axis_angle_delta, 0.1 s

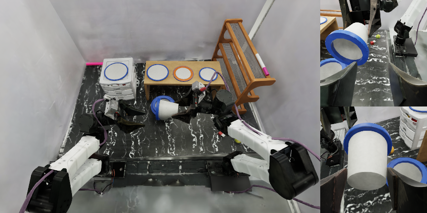R 217 -45 246, 14 99 0, 97 -14 -18, 67. L 161 99 265, 6 -99 13, -100 -5 8, 49. Camera -122 11 846, 51 2 -86, 0 -100 -2

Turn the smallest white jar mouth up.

right position: -1.1 1.4 2.6; rotation: 0.37 -0.75 0.55 14.7; gripper: 2.6
left position: -0.2 -0.5 1.1; rotation: -0.04 -0.87 -0.49 5.7; gripper: 4.8
